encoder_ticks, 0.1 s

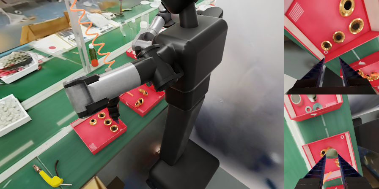R joints -90 -28 90 -110 -81 82 120, 221 -30 115, -7 -22 -97, -96 27 1, 40. L joints -38 85 -67 -129 67 62 -21, 185 285 75, -8 -1 -100, 77 -63 -5, 53. Camera -317 657 942, 44 -51 -73, -74 -67 2
1022,1734,3067,802,1130,2976,3412,40,1612,3020,1287,578,2811,2755,1814,53

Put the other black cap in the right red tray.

1033,1667,3088,792,1048,3023,3316,29,1499,2875,1316,669,2958,2893,1809,59
